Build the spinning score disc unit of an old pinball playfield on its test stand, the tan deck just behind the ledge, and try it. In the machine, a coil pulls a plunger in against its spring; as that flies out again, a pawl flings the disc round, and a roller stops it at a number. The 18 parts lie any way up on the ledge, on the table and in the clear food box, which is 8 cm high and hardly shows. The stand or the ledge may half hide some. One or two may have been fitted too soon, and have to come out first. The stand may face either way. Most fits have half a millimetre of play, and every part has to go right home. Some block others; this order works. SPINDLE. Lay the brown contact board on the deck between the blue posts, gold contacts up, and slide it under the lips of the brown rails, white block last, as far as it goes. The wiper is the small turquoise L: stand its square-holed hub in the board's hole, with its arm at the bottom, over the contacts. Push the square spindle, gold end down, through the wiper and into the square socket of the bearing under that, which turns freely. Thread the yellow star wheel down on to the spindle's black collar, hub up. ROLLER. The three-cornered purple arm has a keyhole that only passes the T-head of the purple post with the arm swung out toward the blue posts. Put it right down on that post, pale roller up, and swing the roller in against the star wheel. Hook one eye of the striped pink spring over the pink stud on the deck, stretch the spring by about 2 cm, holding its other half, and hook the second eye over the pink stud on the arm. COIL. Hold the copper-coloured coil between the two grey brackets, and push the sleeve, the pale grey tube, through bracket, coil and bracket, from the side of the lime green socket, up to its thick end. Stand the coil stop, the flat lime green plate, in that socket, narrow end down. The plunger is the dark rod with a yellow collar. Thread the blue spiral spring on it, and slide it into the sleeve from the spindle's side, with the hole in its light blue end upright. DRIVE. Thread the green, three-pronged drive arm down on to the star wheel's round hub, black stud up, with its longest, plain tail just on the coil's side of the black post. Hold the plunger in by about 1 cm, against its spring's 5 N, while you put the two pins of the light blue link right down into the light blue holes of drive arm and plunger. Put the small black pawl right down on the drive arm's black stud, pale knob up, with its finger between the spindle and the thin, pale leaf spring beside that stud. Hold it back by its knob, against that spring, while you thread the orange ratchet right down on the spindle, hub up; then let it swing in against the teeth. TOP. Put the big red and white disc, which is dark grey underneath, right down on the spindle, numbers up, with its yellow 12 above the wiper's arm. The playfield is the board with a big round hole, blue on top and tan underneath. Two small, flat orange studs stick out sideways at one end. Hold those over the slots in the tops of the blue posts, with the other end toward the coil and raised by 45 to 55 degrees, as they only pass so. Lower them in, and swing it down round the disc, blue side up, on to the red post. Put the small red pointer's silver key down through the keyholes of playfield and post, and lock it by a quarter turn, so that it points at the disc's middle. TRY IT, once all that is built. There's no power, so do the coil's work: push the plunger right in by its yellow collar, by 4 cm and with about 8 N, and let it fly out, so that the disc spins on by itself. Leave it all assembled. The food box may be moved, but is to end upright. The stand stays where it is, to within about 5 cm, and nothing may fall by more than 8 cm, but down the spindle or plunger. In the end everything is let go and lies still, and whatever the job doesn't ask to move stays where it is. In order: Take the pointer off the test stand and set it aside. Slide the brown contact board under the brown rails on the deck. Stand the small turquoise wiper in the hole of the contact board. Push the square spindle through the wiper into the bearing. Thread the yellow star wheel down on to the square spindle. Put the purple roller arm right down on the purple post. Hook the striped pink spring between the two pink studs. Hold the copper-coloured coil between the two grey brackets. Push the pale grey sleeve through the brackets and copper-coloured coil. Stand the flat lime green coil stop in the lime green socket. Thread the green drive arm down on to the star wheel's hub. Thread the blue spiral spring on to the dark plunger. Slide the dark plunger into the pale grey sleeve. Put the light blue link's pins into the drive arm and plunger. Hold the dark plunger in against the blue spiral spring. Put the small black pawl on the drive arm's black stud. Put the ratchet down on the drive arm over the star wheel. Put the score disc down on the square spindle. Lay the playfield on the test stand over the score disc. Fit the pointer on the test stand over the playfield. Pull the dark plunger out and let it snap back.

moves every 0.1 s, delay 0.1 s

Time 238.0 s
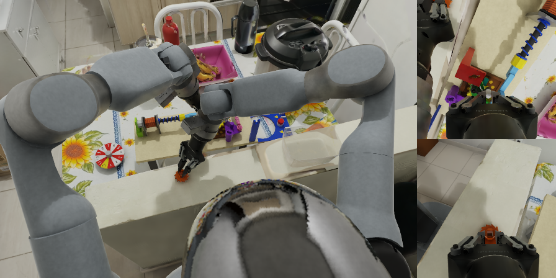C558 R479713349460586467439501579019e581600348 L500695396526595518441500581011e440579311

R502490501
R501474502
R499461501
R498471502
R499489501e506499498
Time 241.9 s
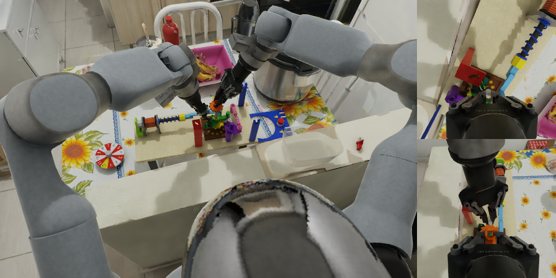C558 R508679396450586488479502598019e601593339 L500695396524595519437500578011e440579310

L497499496500482501490
L497499496500481501490
L497499496500481500490
L497499496501482500490
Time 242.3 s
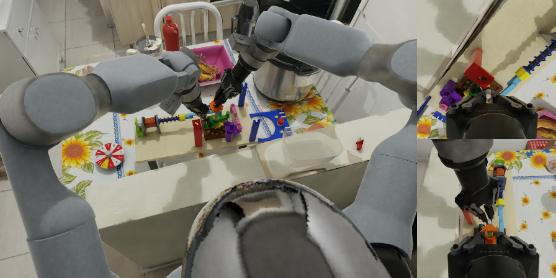C558 R508679396450586488478502598019e601593339 L499695395519595524420501560011e441577309

L497499496501482500490
L498499496500482501490e499499499
L499499498500489501490e494504502
hold
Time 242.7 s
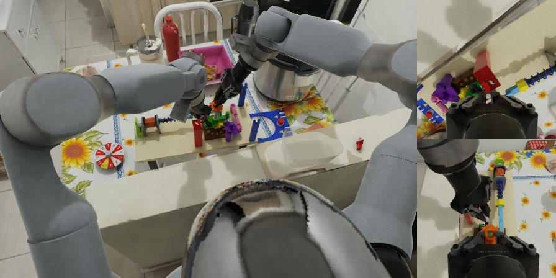C558 R508679396450586488479502598019e601593339 L497695393511595528407500537011e443574308

hold
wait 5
R501502501
R501504501501499501490
R502506501
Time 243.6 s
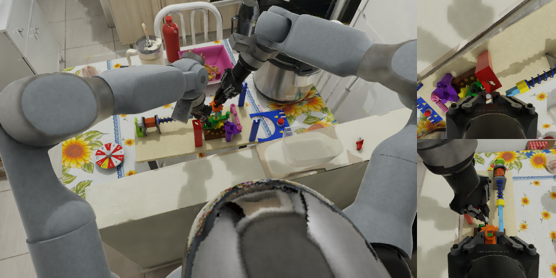C558 R508679397450586488478501598019e602593339 L497695393511595528407500536011e442575308

R503507499500499501490
R501507499
R501507500
R501507500
